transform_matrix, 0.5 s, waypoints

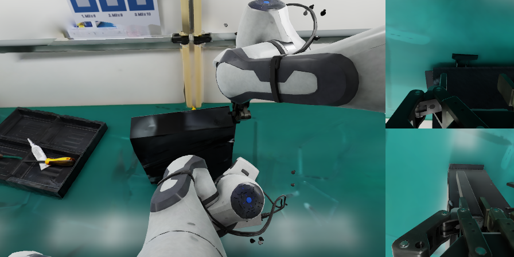R 508 -128 275, 11 5 -99, -99 -11 -11, 19. L 387 -78 78, 54 7 -84, -12 99 0, 67. Camera 9 -13 795, 66 3 -75, 0 -100 -3
right matrix: 0.110 -0.988 0.109 0.508 -0.993 -0.106 0.048 -0.128 -0.036 -0.114 -0.993 0.275; gripper: 0.019
left matrix: -0.830 -0.124 0.543 0.387 -0.104 0.992 0.068 -0.078 -0.548 0.000 -0.837 0.078; gripper: 0.067

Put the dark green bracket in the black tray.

right matrix: 0.122 -0.983 0.136 0.513 -0.991 -0.112 0.075 -0.119 -0.058 -0.144 -0.988 0.291; gripper: 0.000
